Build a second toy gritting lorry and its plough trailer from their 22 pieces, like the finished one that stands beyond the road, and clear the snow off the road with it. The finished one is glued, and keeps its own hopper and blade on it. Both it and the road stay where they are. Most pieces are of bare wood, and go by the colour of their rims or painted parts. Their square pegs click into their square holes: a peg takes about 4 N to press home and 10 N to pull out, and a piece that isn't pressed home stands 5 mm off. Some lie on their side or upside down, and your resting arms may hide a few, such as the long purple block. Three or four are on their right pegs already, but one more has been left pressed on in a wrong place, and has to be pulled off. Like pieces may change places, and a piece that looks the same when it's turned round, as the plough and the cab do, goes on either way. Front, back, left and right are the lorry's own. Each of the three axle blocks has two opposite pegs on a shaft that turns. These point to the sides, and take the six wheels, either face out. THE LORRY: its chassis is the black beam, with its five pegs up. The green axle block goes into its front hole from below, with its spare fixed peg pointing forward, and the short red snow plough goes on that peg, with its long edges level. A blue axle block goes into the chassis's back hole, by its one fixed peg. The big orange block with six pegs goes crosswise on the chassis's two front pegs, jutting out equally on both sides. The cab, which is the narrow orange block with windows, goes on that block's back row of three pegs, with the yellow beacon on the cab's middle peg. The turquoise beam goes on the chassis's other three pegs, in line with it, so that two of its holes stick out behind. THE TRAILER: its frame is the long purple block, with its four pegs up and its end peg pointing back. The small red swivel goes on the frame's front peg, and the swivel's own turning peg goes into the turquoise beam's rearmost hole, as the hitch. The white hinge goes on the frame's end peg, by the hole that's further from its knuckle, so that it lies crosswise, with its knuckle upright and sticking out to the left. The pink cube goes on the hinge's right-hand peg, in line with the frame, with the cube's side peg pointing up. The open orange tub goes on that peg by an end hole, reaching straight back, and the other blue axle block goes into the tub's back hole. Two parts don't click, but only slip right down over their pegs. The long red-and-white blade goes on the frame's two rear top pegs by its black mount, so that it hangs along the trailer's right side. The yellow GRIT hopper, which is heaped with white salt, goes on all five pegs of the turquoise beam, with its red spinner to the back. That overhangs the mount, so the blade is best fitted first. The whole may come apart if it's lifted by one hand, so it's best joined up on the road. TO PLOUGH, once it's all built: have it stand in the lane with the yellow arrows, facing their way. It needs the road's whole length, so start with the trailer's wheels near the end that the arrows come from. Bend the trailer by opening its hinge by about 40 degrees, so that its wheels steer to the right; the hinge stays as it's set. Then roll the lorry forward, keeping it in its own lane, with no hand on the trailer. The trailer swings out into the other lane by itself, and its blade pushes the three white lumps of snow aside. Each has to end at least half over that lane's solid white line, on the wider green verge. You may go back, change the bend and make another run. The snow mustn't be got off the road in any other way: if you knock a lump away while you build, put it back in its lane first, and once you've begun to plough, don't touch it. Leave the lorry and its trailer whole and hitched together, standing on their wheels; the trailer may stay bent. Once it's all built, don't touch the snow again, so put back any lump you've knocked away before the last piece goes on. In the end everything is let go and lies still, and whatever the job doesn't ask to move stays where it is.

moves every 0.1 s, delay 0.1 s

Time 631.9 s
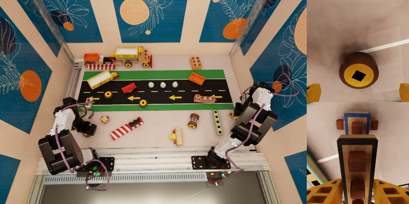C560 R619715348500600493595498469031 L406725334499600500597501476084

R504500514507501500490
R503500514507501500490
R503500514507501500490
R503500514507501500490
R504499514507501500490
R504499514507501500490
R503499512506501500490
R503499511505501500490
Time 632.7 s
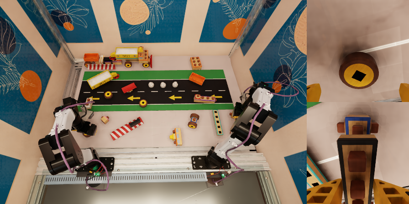C560 R619715349500600495595499469031 L406725334499600500597501476084

R503499510505501500490
R503499510505501500490
R503499510505501500490
R503499510505501500490
R503499510505501500490
R503499508504501500490
R502498506503501499490
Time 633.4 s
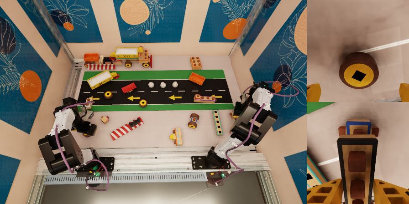C560 R620716350499600497595500469031 L406725334499600500597501476084

R502498504
R501498503
R501498503
R501498502
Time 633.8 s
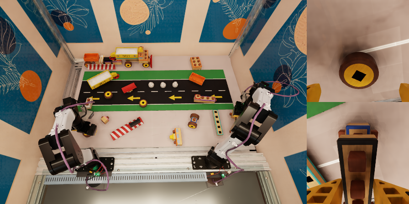C560 R620716351500600498595500468031 L406725334499600500597501476084

R500498502
R501498502
R500498502
R500498502
R500498502
R500498502
R500501502500500500490
R500504501499500500490
R500507501498500500490
R500509501
R500510500
R500509499
